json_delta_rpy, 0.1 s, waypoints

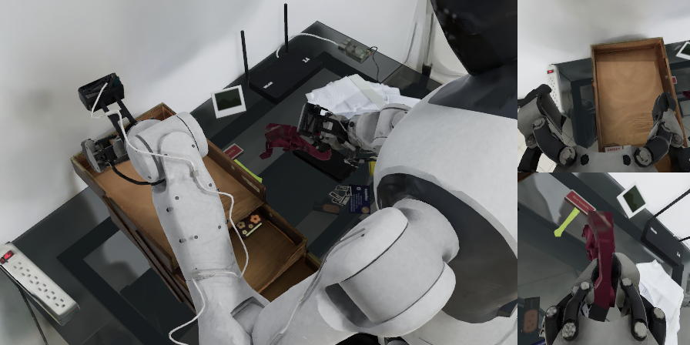R 432 -166 144, 85 14 -51, 40 -81 43, 16. L 558 243 358, 79 -12 -60, -16 -99 -1, 120. Camera -110 595 1137, 42 -47 -78, -74 -67 0

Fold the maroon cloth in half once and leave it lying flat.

{"right": {"position": {"x": 0.1, "y": 12.2, "z": 4.6}, "rotation": {"roll": 4.1, "pitch": 1.6, "yaw": 0.5}, "grip": 0.10}}
